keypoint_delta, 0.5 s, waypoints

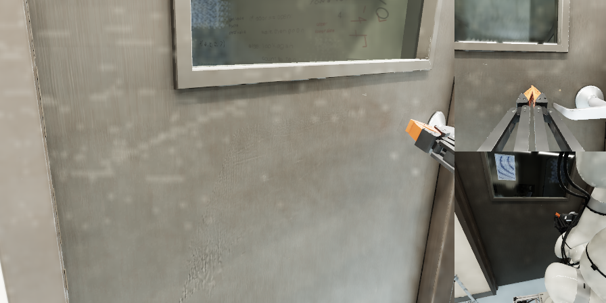R 362 151 680, -53 -30 79, 83 0 56, 6. Camera 634, 0 27 96, 100 0 0

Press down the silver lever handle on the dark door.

R553493554505502505498501499
